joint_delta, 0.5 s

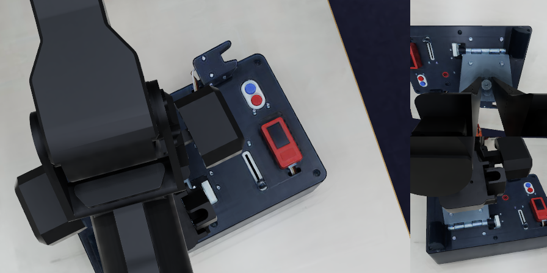R joints -1 96 81 -78 0 -11, 289 -4 140, -4 1 -100, 18 -98 -1, 12. Camera 405 27 764, -21 6 -98, 28 96 0

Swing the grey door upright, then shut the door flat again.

R510565605444505511495
